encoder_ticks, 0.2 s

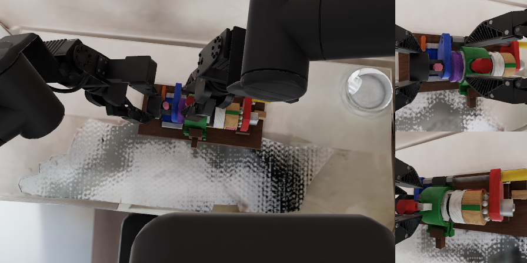R joints -101 -15 118 -103 90 -43 -1, 345 71 112, 0 34 -94, -100 3 1, 44. L joints 157 122 134 -120 -1 39 -62, 346 155 68, -2 -47 -88, -100 4 0, 44. Camera 135 36 855, 21 2 -98, 9 -100 0
893,1875,3386,872,3073,1559,2035,44,3837,3440,3578,678,2038,2488,1342,44

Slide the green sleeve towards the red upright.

892,1867,3387,859,3073,1561,2046,34,3837,3440,3578,678,2038,2488,1342,0
